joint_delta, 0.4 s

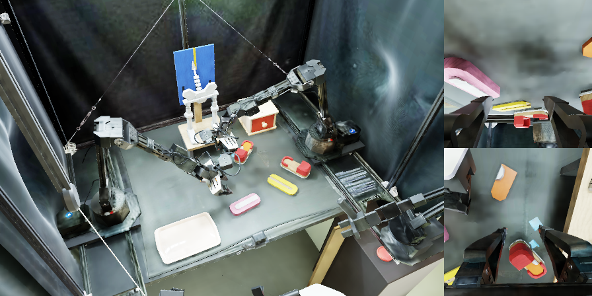R joints -9 16 7 1 53 -12, 69 -14 91, 3 22 -98, 100 5 4, 52. L joints -9 10 36 60 1 -62, -70 16 53, -10 -66 -74, 99 -13 -1, 61. Camera -826 349 1153, 63 -26 -73, -38 -92 0

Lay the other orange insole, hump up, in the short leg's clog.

R516521479484492576501 L436512466550588363501
